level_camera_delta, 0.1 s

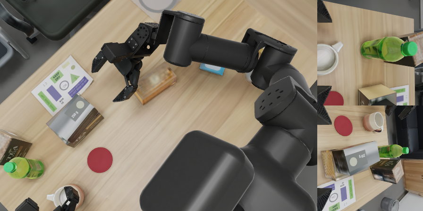R -176 899 267, -62 64 -46, -60 -1 80, 108. L -318 968 -64, -39 82 41, 71 -2 71, 108. Camera 1109, 0 97 23, 100 0 0

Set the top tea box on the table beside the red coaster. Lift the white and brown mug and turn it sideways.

R474501485500487499500 L515511494494495494500
